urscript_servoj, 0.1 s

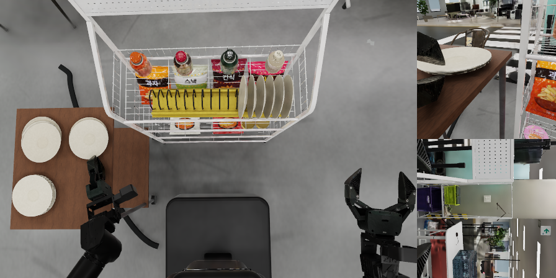R joints 85 -25 -43 -152 -48 -15 -10, 319 -410 365, 100 -10 -1, -10 -100 0, 94. L joints 44 46 -9 -120 -35 46 10, 347 455 21, 83 33 -45, -42 -17 -89, 15. Camera 313 -10 1097, 10 3 -99, -1 -100 -4
servoj([1.4812, -0.4439, -0.7518, -2.6454, -0.8297, -0.2617, -0.1831]) # right
rq_move(0) # right
servoj([0.7687, 0.8107, -0.1654, -2.0981, -0.6122, 0.8059, 0.1797]) # left
rq_move(215) # left

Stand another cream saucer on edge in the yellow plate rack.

servoj([0.7251, 0.8182, -0.1694, -2.0691, -0.6016, 0.7937, 0.1614]) # left
rq_move(214) # left
